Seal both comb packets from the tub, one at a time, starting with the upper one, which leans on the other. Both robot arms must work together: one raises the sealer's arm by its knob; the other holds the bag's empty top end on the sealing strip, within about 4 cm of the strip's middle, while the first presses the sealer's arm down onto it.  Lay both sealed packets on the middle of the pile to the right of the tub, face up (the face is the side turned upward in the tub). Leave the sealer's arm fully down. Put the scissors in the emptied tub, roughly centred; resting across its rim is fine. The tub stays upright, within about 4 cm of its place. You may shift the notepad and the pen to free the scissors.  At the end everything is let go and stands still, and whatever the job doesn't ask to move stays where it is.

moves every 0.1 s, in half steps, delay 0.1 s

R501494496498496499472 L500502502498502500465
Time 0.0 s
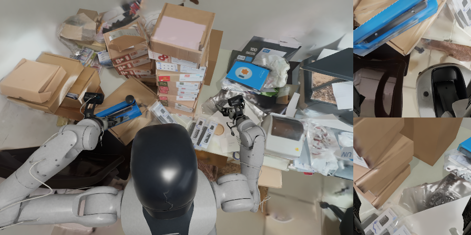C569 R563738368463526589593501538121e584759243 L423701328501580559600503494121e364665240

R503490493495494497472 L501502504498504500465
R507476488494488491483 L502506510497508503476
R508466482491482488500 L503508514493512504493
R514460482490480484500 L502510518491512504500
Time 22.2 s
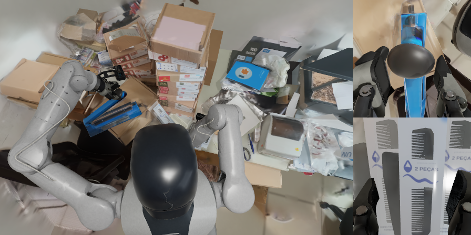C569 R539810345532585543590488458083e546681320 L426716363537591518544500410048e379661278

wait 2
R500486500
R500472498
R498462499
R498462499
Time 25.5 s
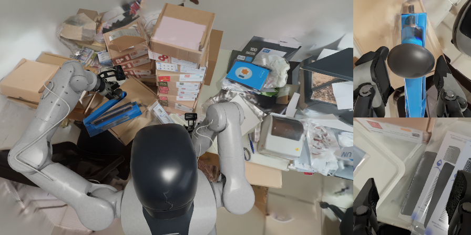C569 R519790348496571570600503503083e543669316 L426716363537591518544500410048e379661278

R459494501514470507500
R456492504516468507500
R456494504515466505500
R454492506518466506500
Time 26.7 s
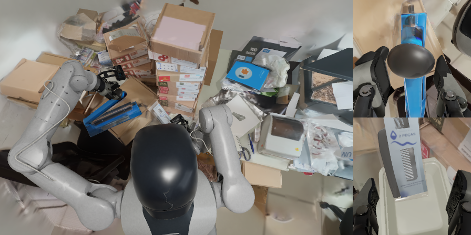C569 R491788355440541568576503565083e537683319 L426716363537591518544500410048e379661278

R477514507507486503500e512526506
R486512509505490503500
R487512505502492501500
R491510504502494501500
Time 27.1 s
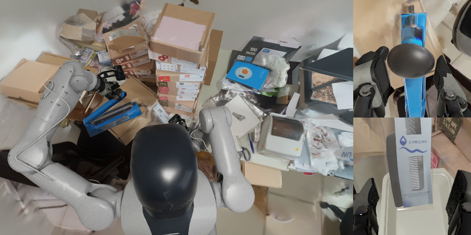C569 R487790357433537564569502572083e537688320 L426716363537591518544500410048e379661278

R488508501502492501500
R488508503504492501500
R486510503504492501500e509516502
R490510500502494500500e511514504
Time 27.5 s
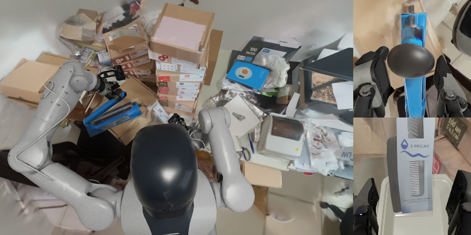C569 R485791359429535561566500575083e537690320 L426716363537591518544500410048e379661278

R498506500
hold
hold
hold
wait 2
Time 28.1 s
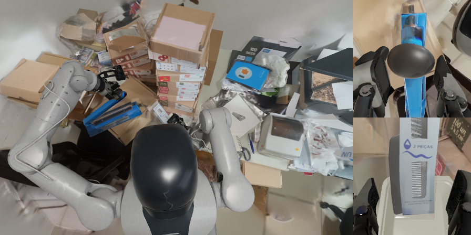C569 R484792359429535561565500576083e538691321 L426716363537591518544500410048e379661278

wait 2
R492506508
R481514517500498502500
R469524524
R461532527
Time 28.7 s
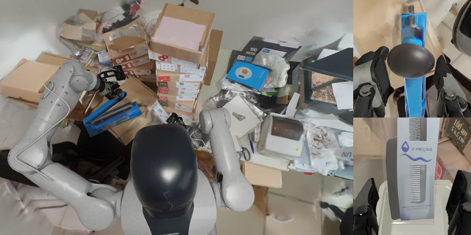C569 R482794361428534560564500577083e538694321 L426716363537591518544500410048e379661278

R464528523
R470522519
R480514511
R487508505
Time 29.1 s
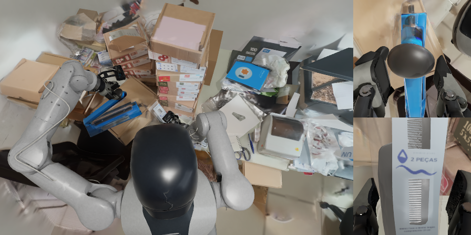C569 R476799366428534560564500577083e535699320 L426716363537591518544500410048e379661278

R494504499498498500472
R497504497498498500472
R499504496500500500482
R499504496500500500484
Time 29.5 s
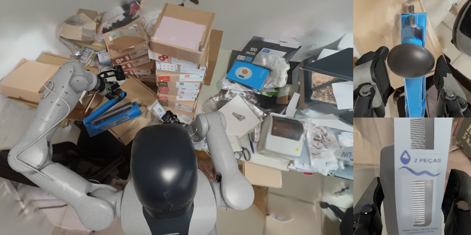C569 R475799367427533560564500577071e535700320 L426716363537591518544500410048e379661278

R499504496498500499484
R500504498498500499484
R504490493
R512476489
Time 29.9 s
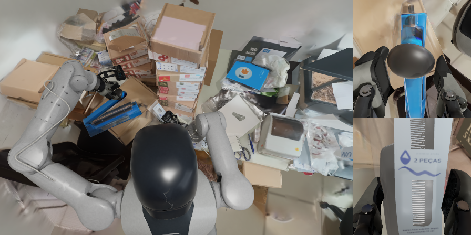C569 R475799366427534560564500577071e535700320 L426716363537591518544500410048e379661278

R520454487
R526436488e528440506
R523442493e528448504
R518454498
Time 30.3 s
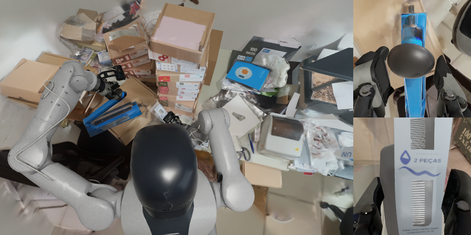C569 R478792362427535559563501577071e537692320 L426716363537591518544500410048e379661278

R508474500
R503488503
R501492504
R499492504
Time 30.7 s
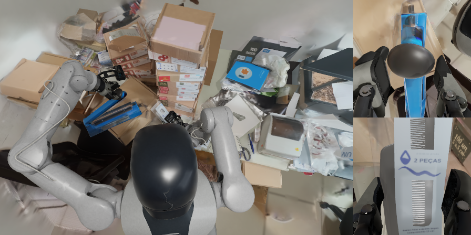C569 R480788361428535559564501577071e539688320 L426716363537591518544500410048e379661278

R499494506
R499494506
R501494504
R500496502
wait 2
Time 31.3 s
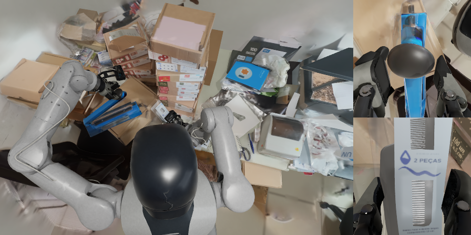C569 R480787362428534560564500577071e539687320 L426716363537591518544500410048e379661278

hold
R496492493497502497490
R491484488494504493490
R480464474487506487490
R473450463481508482490
R476458475489504490490
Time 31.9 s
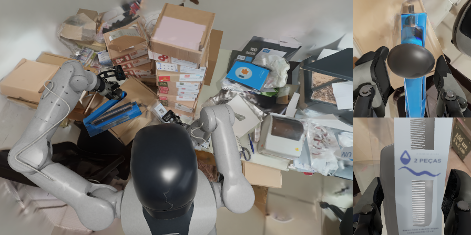C569 R479784358434545560568501574071e538679319 L426716363537591518544500410048e379661278

R478458474489504488490
R479458464481508480490e507424470
R470452470487504489490e511440475
R475450473488506491490
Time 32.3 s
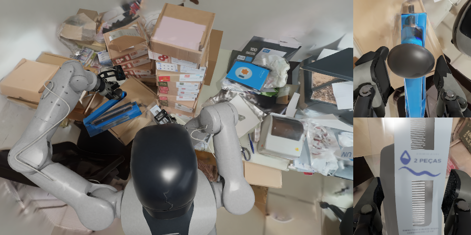C569 R474776352442558557571501571071e537664313 L426716363537591518544500410048e379661278

R480450466481510482490
R476456475489506488490
R473454473489504488490
R479456462481508480490e507456468
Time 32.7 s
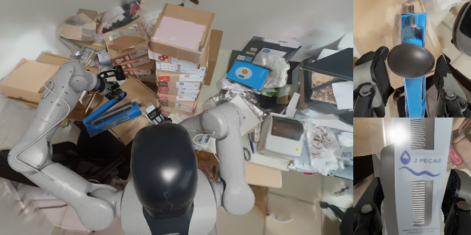C569 R471768346452570553575501566071e537653307 L426716363537591518544500410048e379661278

R473452473489504488490e509468475
R466456475488506493490
R463460465482510486490
R461462472489506490490
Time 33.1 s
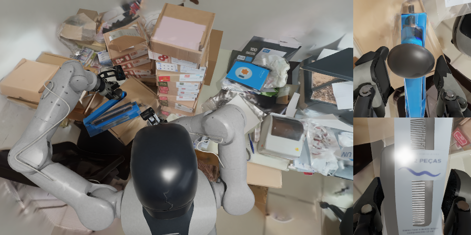C569 R467760339464581546579500561071e537647301 L426716363537591518544500410048e379661278

R453472476492504492490
R446482469489506490490e471512500
R435480468490506492490e469518507
R432490464489506496490
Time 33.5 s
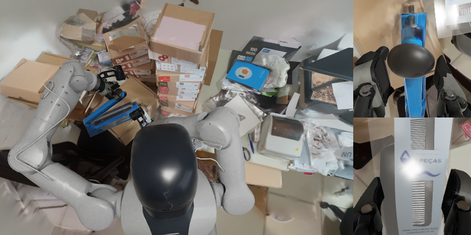C569 R457754334473586542582498557071e532646298 L426716363537591518544500410048e379661278

R427496470491504498490
R427498470493502496490
R427502476495502495490 L504508501
R424506481e444540499 L507514503499500504490
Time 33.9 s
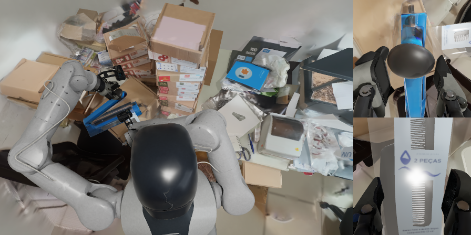C569 R444752329477589538584499554071e522650297 L426716363537591518544500410048e380661278

R435508484496502499490e456540504 L507514503497500507490
R444510499494502499490 L513534505493500514490
R449510518 L521552510488500521490
R461510527 L523564509485502524490
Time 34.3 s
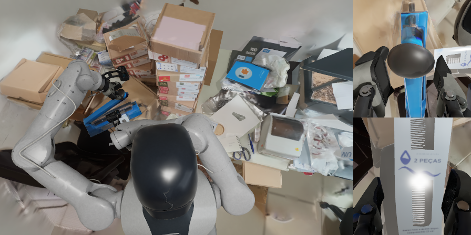C569 R431752329478590537585499553071e514657297 L428721365530594516544501410048e383661281

R475514518496500499490 L518558506487502522490
R484512512 L515550505490500519490
R489510505 L511542504491500516490
R494508499 L507534503493500512490
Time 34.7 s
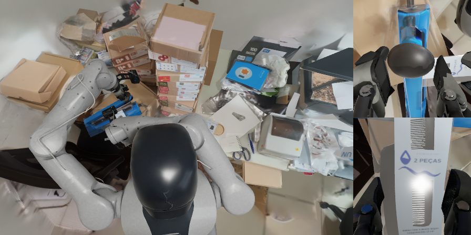C569 R427754334479591537585498553071e511664301 L432731366517598509544500410048e392661290

R496506499 L504528501494500510490e530490516
R496506499 L504522499496500507490e527488510
R496504499 L500512500
R497504497 L500510500499500504490
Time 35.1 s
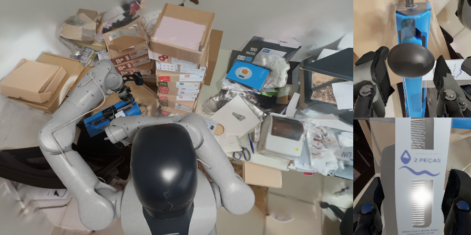C569 R426754334479591536585499553071e511666302 L433735367511599505544500410047e397660293

R497504497 L500512500497500505490
R499504496 L500514500497500505490
R499504496 L500514500497500505490
R500504498 L500512498e517490504
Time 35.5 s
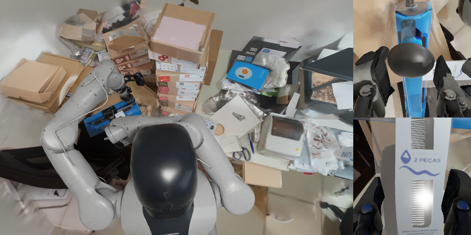C569 R426755334479591536585499552070e511667302 L434737367508600504544500410047e399660294

R500506498 L500512498499500504490e517490504
R500506498 L500514500
R500504498 L500514500
R500504498 L500514500
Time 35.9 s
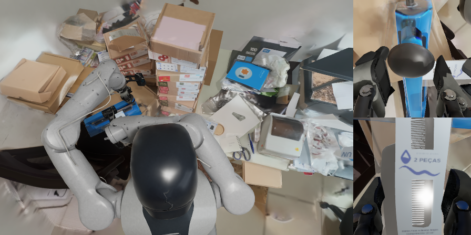C569 R426755334479591536585499552070e511667302 L434737367507600504543501410047e400658294

R500504498 L500514498
R500504498 L500514498
R500504498 L500512500
L500512500
L500514498
L500514498
L497496497501500494490
L493478496506500488490
L486452493510498479490
L481432490513500475490
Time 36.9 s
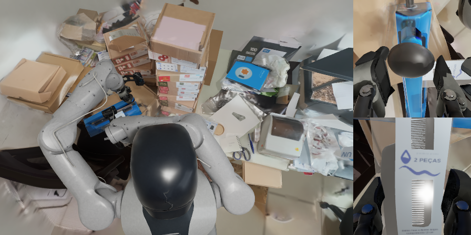C569 R426755334479591536585499552070e511667302 L433734367513599507543500410047e397658292

L486452493509500484490
R506498492 L491476496504500493490
R510496483501500504490 L495486495503500495490
R527490465502500508490 L500500498500500500490
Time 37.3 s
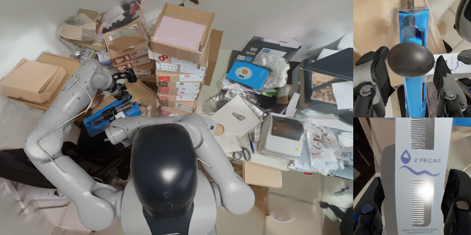C569 R426756332478591536585499553070e512667303 L431726366523596512544501410047e391656286

R541484454505500511490 L504514501496500507490
R559484462504504507490 L511536502491500514490
R570486476501508504490e555458506 L513550503490500519490
R557490489499506502490e537452489 L511546504491502514490
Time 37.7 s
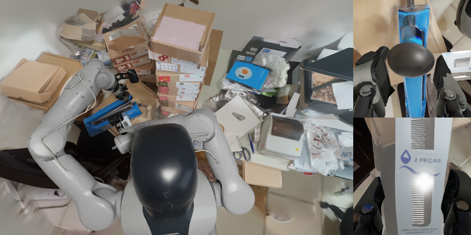C569 R435754324474588539586503551070e522664308 L432730366517598509544501410047e393657288

R560488511504510499490 L508536500493502512490
R569492521502516500490 L506530501494500510490
R574494520500516500490e543462492 L504530501494500512490
R576500517500520500490e532454480 L504524499494500510490
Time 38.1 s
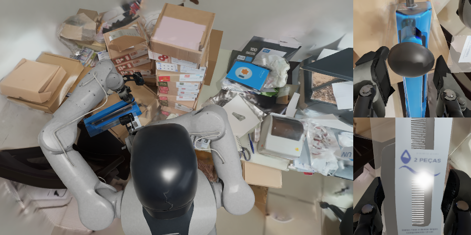C569 R448753324477589540590504544070e530658308 L433736367509599505544500410047e399658293

R578504517501526498490 L502520500496500507490
R568508511500524498490 L502516500
R565514505500522498490e504466474 L500512498
R566520503501524496490e492460465 L500512498
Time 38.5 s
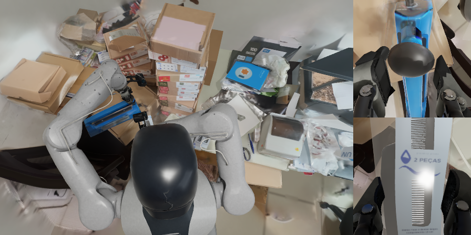C569 R462755326484589542596504528070e535653305 L434739367505600503543500410047e402659295

R565518507504520493490 L500512498499500502490e513494505
R560524503503520493490 L500512498499500502540e515494505
R564530502501522494490e489488486 L500512498499500502540
R564530500501520494490e489490486 L501506498498500500530
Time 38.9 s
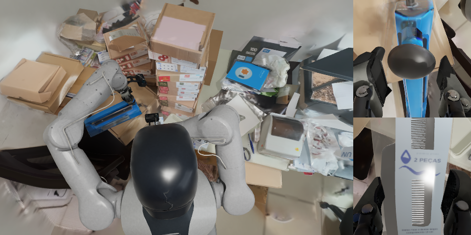C569 R475761326494589544599501512070e534648302 L433740367504600503543501410065e403658295

R567528505502520491490 L506502499500500500511
R567530507503522493490 L504500499
R568534509501522494490
R544524504499514494490
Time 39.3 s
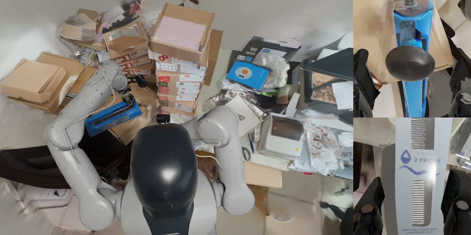C569 R488767327505589545600496496070e533648301 L433740367504600502544500410085e403658296

R544522504499514496490 L500490500
R555528508501518496490e516522525 L500482500
R568536509501520494490e522528532 L498476500
R542524503497514497490 L499484502
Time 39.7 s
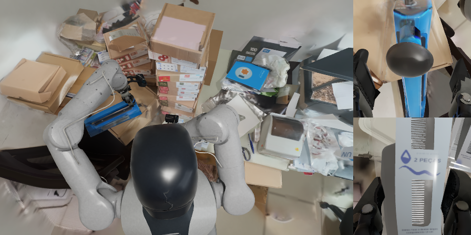C569 R498772329513588545599493485070e534651303 L434738367504600502544500410085e403657295

R542524505498512499490 L498472499
R552530511500514498490 L497456495
R566538509499516496490 L495444497e509468484
R540524505500510498490 L496464499e512476489
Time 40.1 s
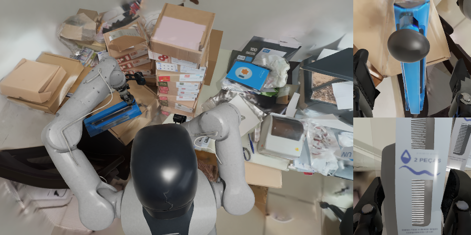C569 R508778330519588543597491475070e536654307 L433732366504600502543500410085e403655293

R540524505500510500490e523520519 L485468487
R551532509500514502490e528526522 L479462472
R565542505498516500490 L472450467
R544528504498510499490 L481466480
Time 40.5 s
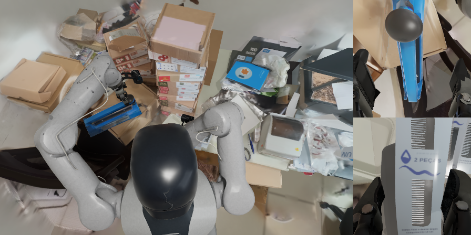C569 R517784332522588542594492467070e540659311 L430724363504600502543500410085e402649289

R541530507498508499490 L480466474e495472470
R547536516500510500490 L473458461e491464459
R559542515500512500490 L464444461
R537526508498508500490 L478466476
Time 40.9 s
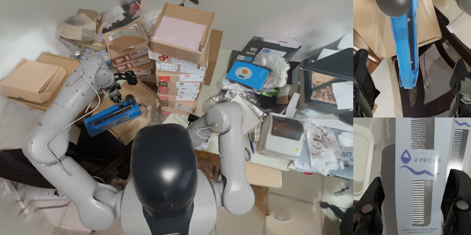C569 R526791334525588540592491461070e543663314 L426716356504600502543500410085e400644282

R532532515 L486476483
R533542529500502500490 L484478477
R541546527 L483474479e504476472
R532548523 L491484490e515478484
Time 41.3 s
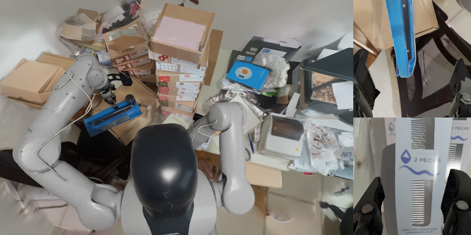C569 R533798338526588539591491459070e545669317 L423710352504600502543500410085e397641277

R528550524 L493494497
R518538514
R510522506e512524507
R502508501e511512504
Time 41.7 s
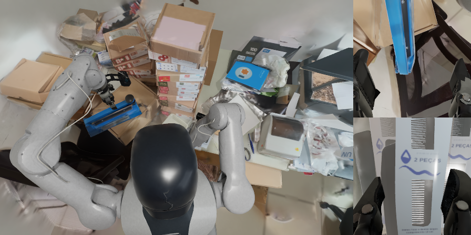C569 R537807342526588539591491459070e546675319 L422709351504600502544501410085e398639275

hold
R500500500500502500515
R500500500500502500515
R500500500500502500511
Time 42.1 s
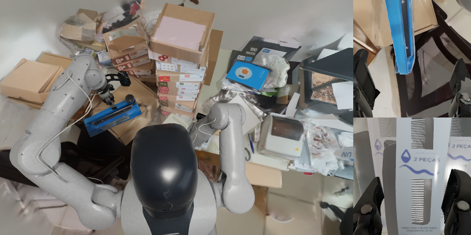C569 R537807342526588538591491459076e547677319 L422709351504600502544501410085e398639275

hold
hold
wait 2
R500486498
R500472498
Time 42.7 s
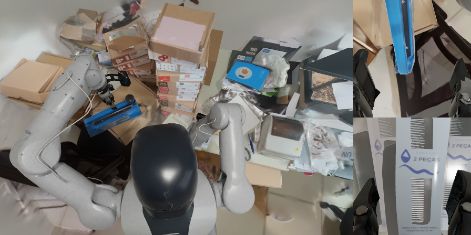C569 R538807342527589538590491458082e548676319 L422709351504600502544501410085e399638275

R498460500 Le514490499
R498460500 Le516490498
R498464499
R498470499
